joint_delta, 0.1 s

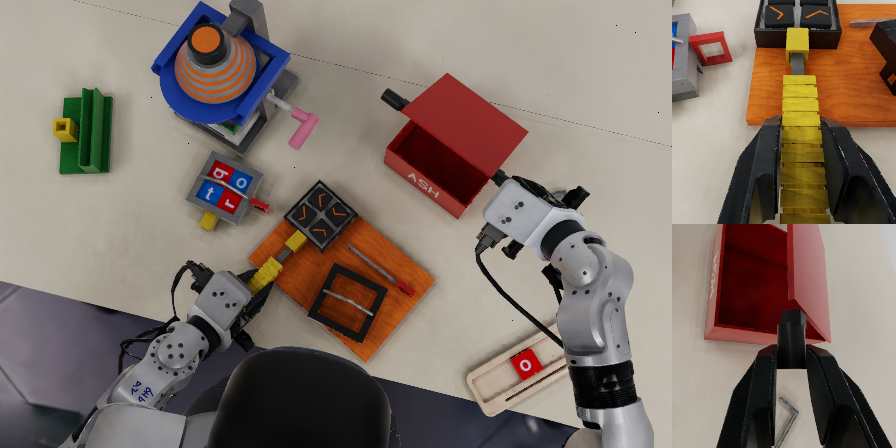R joints -38 -67 16 -7 15 26 45, 356 -182 122, 64 45 -63, 77 -38 51, 17. L joints 19 29 -14 -43 -17 34 2, 200 96 22, 77 -41 -50, -48 -88 -1, 20. Camera 85 -28 911, 23 5 -97, 21 -98 0

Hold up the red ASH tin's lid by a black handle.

R418498511582501483561490 L500500500500500500500486
